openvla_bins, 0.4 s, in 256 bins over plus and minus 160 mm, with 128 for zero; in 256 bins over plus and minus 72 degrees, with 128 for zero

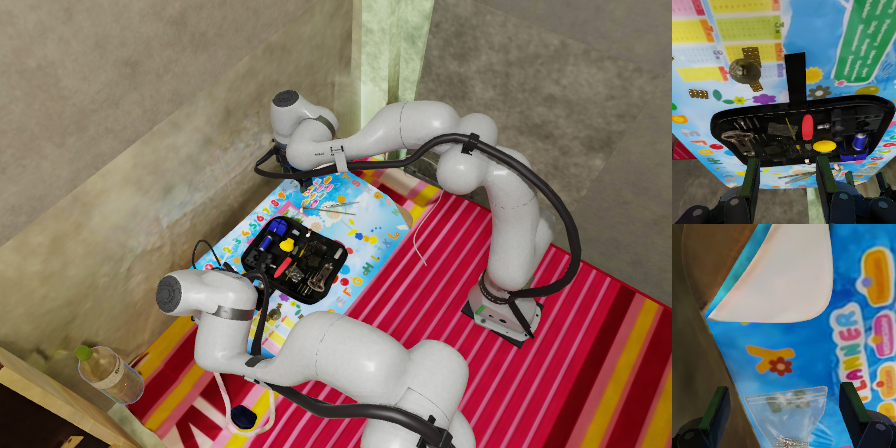R -127 -129 1559, 0 56 83, 65 63 -43, 85. L -191 155 1235, 34 8 94, -80 -49 33, 47. Camera 1231, 0 -55 -84

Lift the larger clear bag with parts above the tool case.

127 123 121 128 128 128 239 128 128 128 128 128 128 132
